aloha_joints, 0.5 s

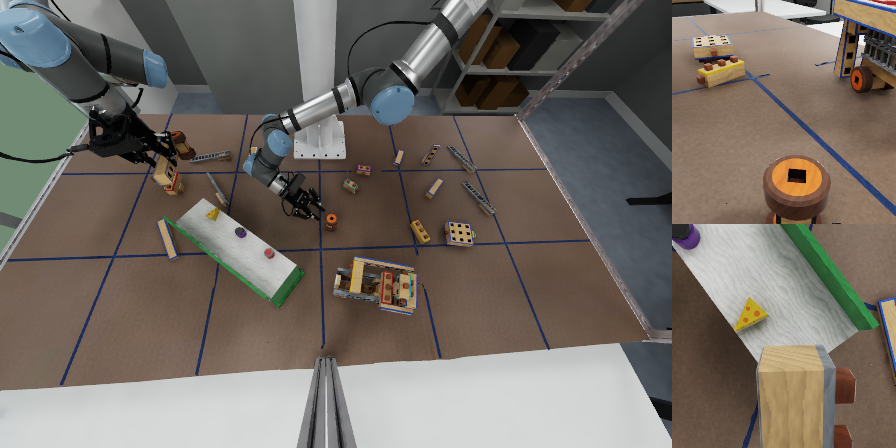R joints 63 -82 132 -116 128 17, 417 -455 312, 0 0 -100, 30 -95 0, 44. L joints -17 -175 -33 -59 -63 -147, 472 -7 71, 42 76 -50, 88 -48 1, 42. Camera 857 1 809, -41 7 -91, 6 100 5
[-0.293, -3.047, -0.575, -1.036, -1.104, -2.573, 0.48, 1.105, -1.435, 2.307, -2.026, 2.237, 0.304, 0.50]

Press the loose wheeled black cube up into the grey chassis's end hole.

[-0.302, -3.026, -0.550, -1.081, -1.105, -2.563, 0.49, 1.105, -1.435, 2.307, -2.026, 2.237, 0.304, 0.04]
